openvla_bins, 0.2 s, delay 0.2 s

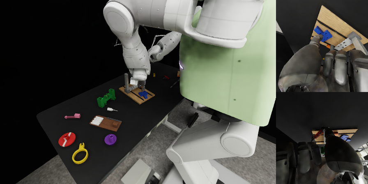R 23 -139 1046, -10 73 67, 99 16 -3, 44, tips -50 -70 199, -49 -127 200, -24 -79 96, -4 -83 91, 16 -88 80. L 16 -25 890, -1 82 57, -40 -52 75, 48, tips -48 67 199, -47 124 199, -25 76 99, -5 79 94, 14 82 85. Camera 564, 0 -82 -57

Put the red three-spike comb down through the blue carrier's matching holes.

145 107 108 97 119 168 0 128 128 128 128 128 128 128 128 128 128 128 128 128 128 128 128 128 128 128 128 128 136 128 128 128 128 128 128 128 128 128 128 128 128 128 128 128
